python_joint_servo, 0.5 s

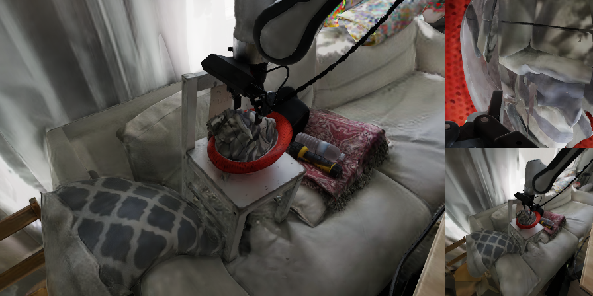R joints -1 30 9 -113 -10 147 113, 628 90 395, 8 0 -100, 99 -15 8, 80. Camera 250 559 828, 53 -51 -67, -73 -68 -6
arm.servo_j([-0.016, 0.524, 0.163, -1.973, -0.173, 2.565, 1.968])
arm.gripper.move(0.080)

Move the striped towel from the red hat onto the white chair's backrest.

arm.servo_j([-0.017, 0.512, 0.162, -1.993, -0.173, 2.576, 1.968])
